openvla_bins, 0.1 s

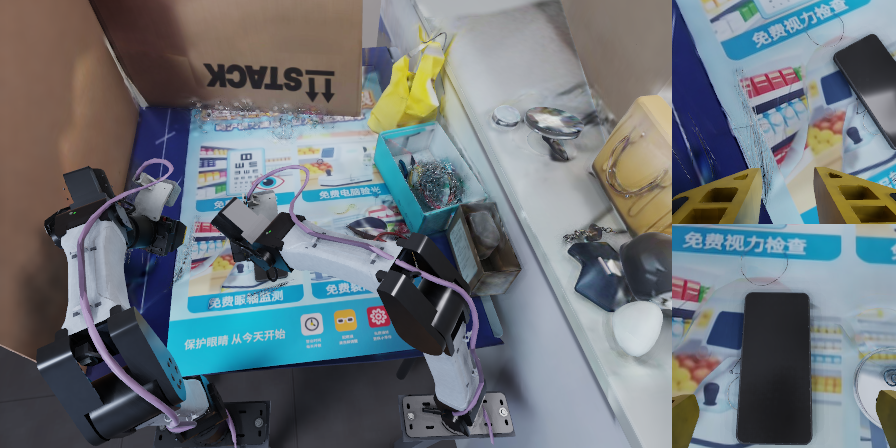R -141 29 848, -14 -9 99, 98 -18 12, 94. L -325 12 791, 18 -2 98, 95 25 -17, 27. Camera 837, 1 -56 -83

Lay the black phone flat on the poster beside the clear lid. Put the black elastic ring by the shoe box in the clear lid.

128 128 128 128 128 128 255 128 128 128 128 128 128 73
